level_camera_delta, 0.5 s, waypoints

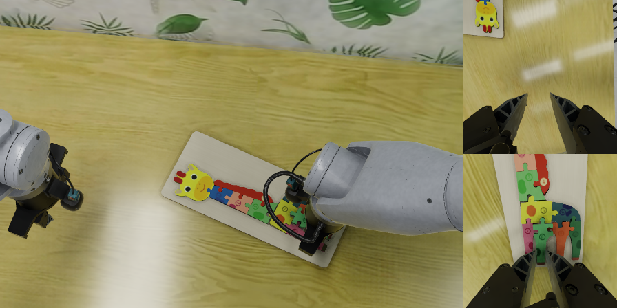R 149 1055 247, -1 100 -1, 50 1 87, 13. L -283 962 260, 0 100 0, -33 0 -94, 37. Camera 1084, 0 94 34, 100 0 0

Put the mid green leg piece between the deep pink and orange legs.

R499504500500500500487 L500500500500500500499
